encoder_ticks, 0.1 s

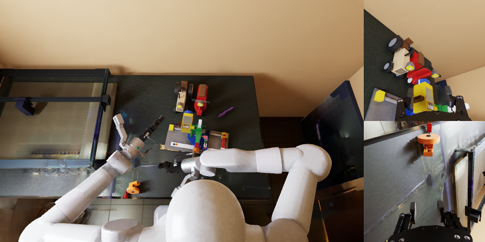R joints 79 29 -106 -114 -12 7 27, 293 135 126, 8 72 -69, 17 67 72, 38. L joints -20 68 46 -117 -124 -6 5, 488 160 218, 82 -53 -23, -8 -50 86, 56. Camera 36 52 1191, 42 0 -91, 0 -100 0
2943,2382,839,756,1915,2126,2358,38,1825,2818,2574,720,642,1974,2109,56

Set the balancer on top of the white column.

2883,2340,816,751,1866,2207,2300,38,1780,2826,2566,740,664,2020,2150,57
